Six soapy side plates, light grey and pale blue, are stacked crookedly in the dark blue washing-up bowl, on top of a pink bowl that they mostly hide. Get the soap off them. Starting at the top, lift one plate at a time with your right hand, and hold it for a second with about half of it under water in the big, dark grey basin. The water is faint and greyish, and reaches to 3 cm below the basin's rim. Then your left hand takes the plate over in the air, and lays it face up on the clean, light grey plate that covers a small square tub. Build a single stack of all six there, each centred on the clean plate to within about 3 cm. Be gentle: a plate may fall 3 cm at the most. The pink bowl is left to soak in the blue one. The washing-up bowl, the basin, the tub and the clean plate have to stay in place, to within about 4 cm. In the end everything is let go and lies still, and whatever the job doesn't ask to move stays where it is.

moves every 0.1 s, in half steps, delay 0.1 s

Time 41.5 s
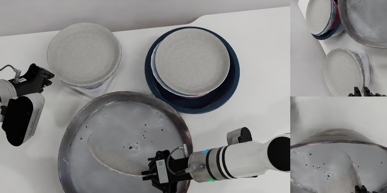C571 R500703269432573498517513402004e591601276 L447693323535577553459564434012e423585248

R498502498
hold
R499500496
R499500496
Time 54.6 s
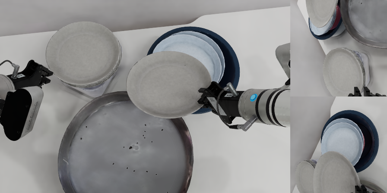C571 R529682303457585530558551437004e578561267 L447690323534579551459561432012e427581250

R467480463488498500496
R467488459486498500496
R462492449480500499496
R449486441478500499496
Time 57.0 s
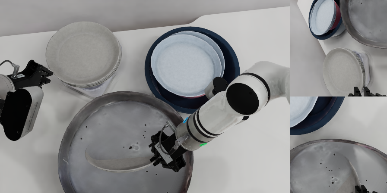C571 R505703276459589482558511419004e575591277 L447690323534579551459561432012e427581250

R499500496
R499500496
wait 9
R500472500508500501496 L500500500500500500508
R500444498516500502496 L500500500500500500508
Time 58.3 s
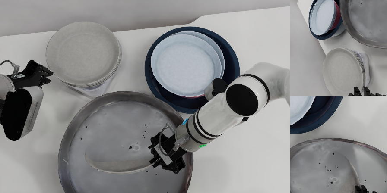C571 R505703276458589482558511419004e575589277 L447690323534579551459561432013e427581250

R501424506530498502496 L508480487502500500506
R505420511536498501496 L514458474506500499500
R504436515534496500496 L526454459506500497500
R505458521530498502496 L531462448
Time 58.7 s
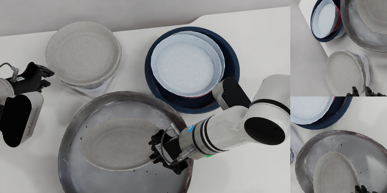C571 R505688277457590499557527423004e570570271 L449685320534578553458563434019e424576246

R507472523528500502496 L532470442501498496500
R507482527526500499496 L534474442503498496500
R506490531526498499496 L536480440
R507494535526500499496 L539482437501498496500
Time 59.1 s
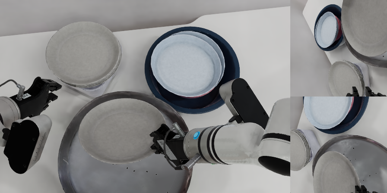C571 R505683281456588516557542430004e557559262 L455679309535576555459565436019e415572235

R505496521516500500496 L521490460e446538438
R505502525516500500496 L521498462501496496500e450560439
R505508537522500501496 L536498454503496496500
R506512543526500501496 L548496442
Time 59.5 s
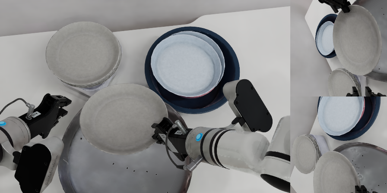C571 R506683287455585529557552436004e546560257 L462677300536575556461566436019e404581223

R506518549528500502496 L552512454504500499500
R505520553530500500496 L560526472504500497500
R506520547526500499496 L555530481504500497500
R504518543522502501496 L539528497
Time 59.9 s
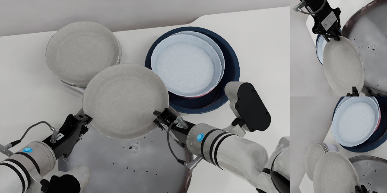C571 R507686296454577544557564448004e535570255 L472680293537573558461569439019e400598217

R505518539520502503496 L527528512
R504516533516500502496 L516528516502500498500
R503510521510500499496 L509518511
R498500512 L505516507
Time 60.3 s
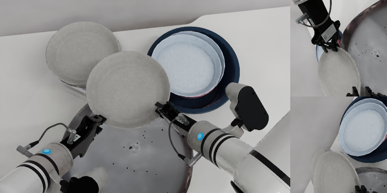C571 R508690303454571554556570455004e530580255 L478685294538571559462570440019e402608218

R497498504 L505514511
R497496504 L507514511
L505512511
L505512511
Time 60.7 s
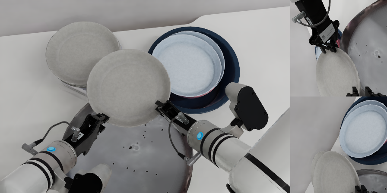C571 R508690303455570555556570456004e529582255 L479687296538571559462571440019e403611220

L505512511
L505510509
L503506504
hold
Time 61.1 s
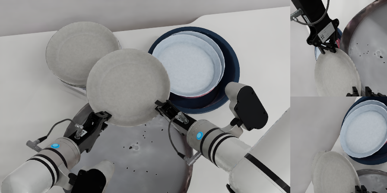C571 R508690304454570555556570456004e529581255 L480689297538571559462570440019e404613221

hold
hold
hold
L499502504500500500481
L501504506500500500481
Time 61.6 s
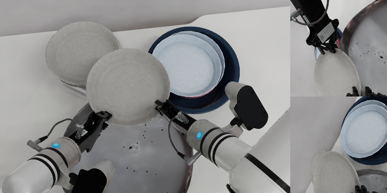C571 R508690304454570555556570456004e529581255 L480689298538571559462570440015e404613221

L502502502500500500490
hold
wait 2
R498500498500500502514
R500498498500500502511
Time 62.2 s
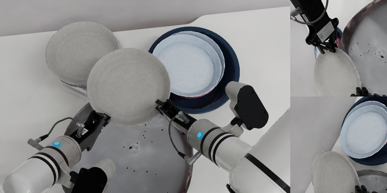C571 R508690304454570555556570456005e530581255 L480690298538571559462570440004e405614222

R516484488496500501509
R535472478494504501500
R556476489485508506500 L488502517498500500497
R569488499478512511500 L476504531
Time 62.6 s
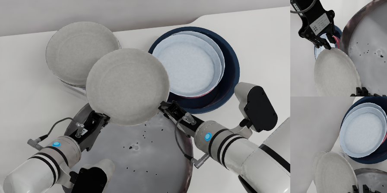C571 R511686301453571552554570453014e533578257 L480690298538571559462570440004e405613222

R561498508483512506500 L471502533
R555516513485510504500 L469504534498498502497
R556526521483508508500 L462506541
R569532529483510508500e596510551 L451504552499498504497
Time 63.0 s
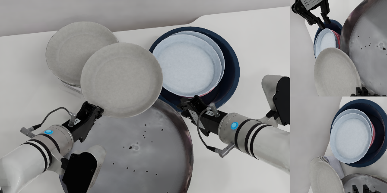C571 R522686303452574546546567441014e547574266 L475691304538572558462569438004e405607226

R558536532483510506500 L453506550497500504497
R554544533483510508500 L452506554
R550546535485508506500 L450504558499498504497
R538554535483510508500 L448506560497498504497
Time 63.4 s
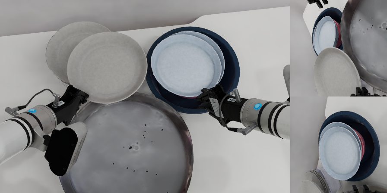C571 R532694309450577540537561430014e563578274 L466693313537574556461567437004e410596235

R518556535481510508500 L454504558e595430589
R512552530483508506500 L452500558501502506497
R508534517492502503500e529530508 L468496540501504506497
R505516505e520514503 L482504526499504504497
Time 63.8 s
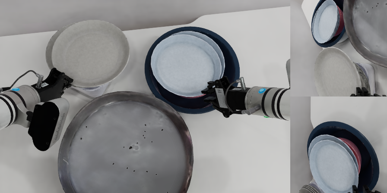C571 R536703316448578534529554421014e571586277 L457695323535576555462565434004e424586249

R502504500 L482510526
L480510526499502504497
R504502499 L483508520
R504502499 L487504519499502504497
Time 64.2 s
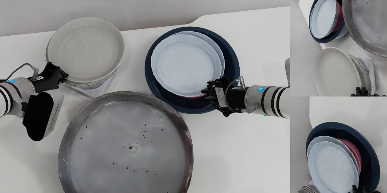C571 R536704316448578534529554421014e573587277 L454698326535577553461564434004e429588253

R504504499 L488504515
R504504499 L490502515
L490502515500500502497
L488504513
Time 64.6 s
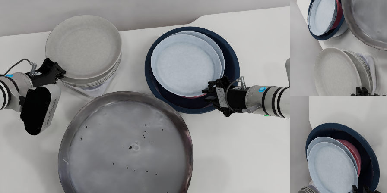C571 R536705316448578534529553420014e574587277 L452699329534578552460562433004e431590254

L492502511
L497498508
L496498501
L498498502
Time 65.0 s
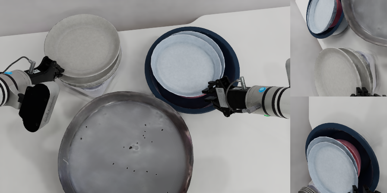C571 R536705316448578534529553420014e574587277 L451699330534578552459562433004e432592255

L498498502
L497498504
L497498504
hold
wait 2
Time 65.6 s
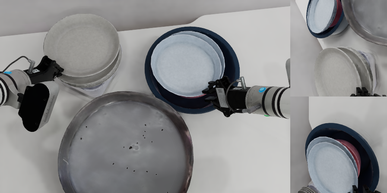C571 R537705316448578534529553420014e573588277 L451699330534578552459562433004e432592255

R493510505 L500508498
R491516509502502498500 L499516496498500502497
R489514509 L501516496
R491512507 L500512498
R493512507 L498512498502500502497
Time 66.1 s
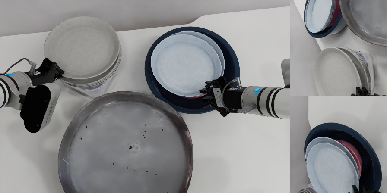C571 R535707317449579535529554421014e572590277 L451701330533579551459561433004e433593255

R493512507 L498514498
R493512507 L501514496
R493512507 L501512496500500502497
R493510505 L500508500
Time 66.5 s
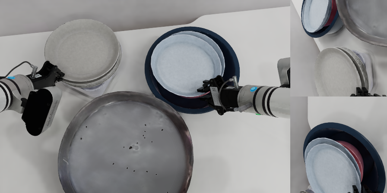C571 R534710319449579535528554421014e572593277 L450704329532579552458561433004e432595255

R496504503 L502506498
L504502499
hold
hold
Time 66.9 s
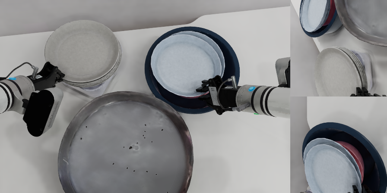C571 R534711319449579535529554421014e571594277 L451705329532579552458561433004e432595255

hold
R498500500500500500485 L500500500500500500514
R498500498500500500485 L500498498500500500508
R500498498500500500493 L492480487500500500506
R500498498500500500495 L483464476
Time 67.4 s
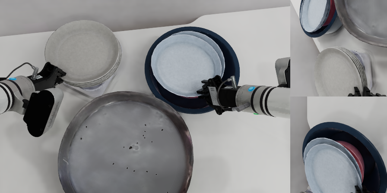C571 R534711319449579535529554421005e571593277 L451704328532579552457561433013e432593254

R500452498500500498495 L479426473
R500408498500500498495 L481398473
R497428506 L488428486
R500476502 L495478493
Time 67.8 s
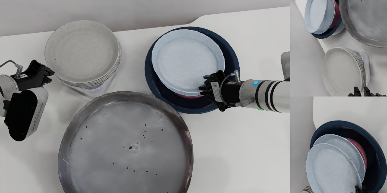C571 R534701319449579535529554421005e571584276 L447690324532579552458561433012e428581251

R504500499 L501504494
hold
R501498504
hold
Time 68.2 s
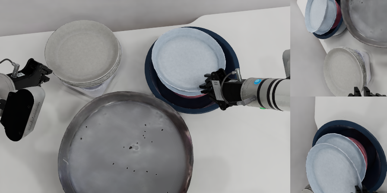C571 R534700319450579535529553421005e571581276 L447688324532579552458561433012e428578250

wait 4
R490478487
R481458473
R462444451487498508495
R454440433474500515495
R454448435476496513496
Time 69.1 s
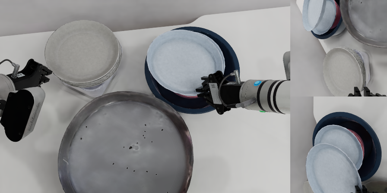C571 R529691312447579530526549417005e571574273 L447688323532579552458561433012e428578250

R455462442480496512495
R459468442483498510496
R473480462489498507496
R471484462489498507495
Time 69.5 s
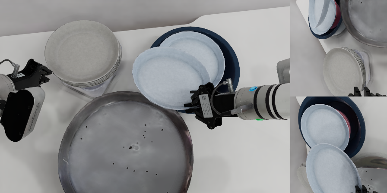C571 R522684302441579520523540411005e571567271 L447688323532579552458561433012e428578250

R464482451485500508496
R452476437483498510496
R471486460489498507496
R471494460489498507496e506502501
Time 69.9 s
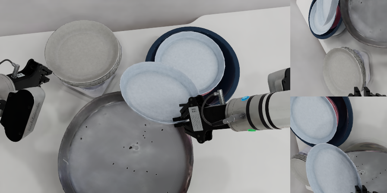C571 R515680292437577512521531408005e570565269 L447688323532579552458561433012e428578250

R463496447483498510496
R453496431478498511496
R456510436478498511496
R456522436476500513496
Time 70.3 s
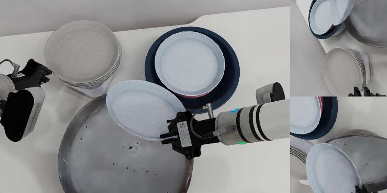C571 R508680283432573503520522405005e570567270 L447688323532579552458561433012e428578250

R460528440476500513496
R466542451478500511496
R473556462481498510496
R478558467483498510496
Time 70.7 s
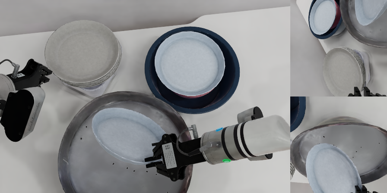C571 R501687272427567492519509402005e568577274 L447688323532579552458561433012e428578250

R483534478489498507496
R490530487496500503496
R493532493
R497534490
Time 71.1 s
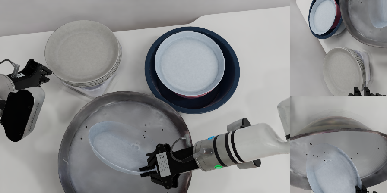C571 R498694269424564488519504402005e567587276 L447688323532579552458561433012e428578250

R497526494
R495522493
R497518496
R497516496
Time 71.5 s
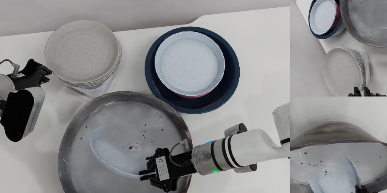C571 R498700268424564488519503402005e567594277 L447688323532579552458561433012e428578250

R497516496
R497516494
R497514496
R499508496
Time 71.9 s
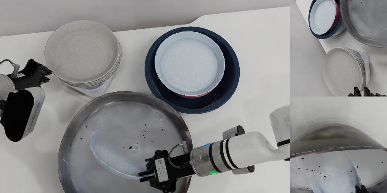C571 R498704268424564488519504402005e567597277 L447688323532579552458561433012e428578250

R499502496
R499500496
R499500496
R499500496
R499500496
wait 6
R500472500506498497496 L500500500500500500508
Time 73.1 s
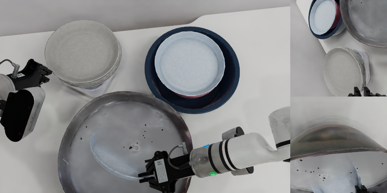C571 R498704268424564487519503402005e567596277 L447688323532579552458561433012e428578250

R500444500515496492496 L500500500500500500508
R495426509524496489496 L510492485500500500506
R498426512526496487495 L520486470500502500500
R501446510517498490495 L519486476
